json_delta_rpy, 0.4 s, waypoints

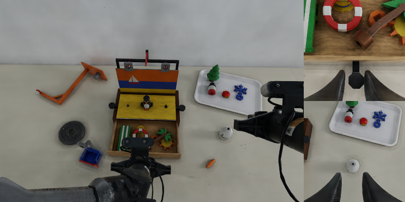R 326 -266 235, 64 0 -77, 1 -100 0, 25. L 277 15 32, 51 -1 -86, -2 -100 0, 24. Camera 91 -20 628, 58 2 -81, 4 -100 0

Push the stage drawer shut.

{"right": {"position": {"x": -0.1, "y": 0.0, "z": -0.1}, "rotation": {"roll": 0.0, "pitch": 0.0, "yaw": 0.1}}, "left": {"position": {"x": 1.5, "y": -1.3, "z": 0.7}, "rotation": {"roll": -0.3, "pitch": -0.1, "yaw": 0.1}, "grip": 0.10}}
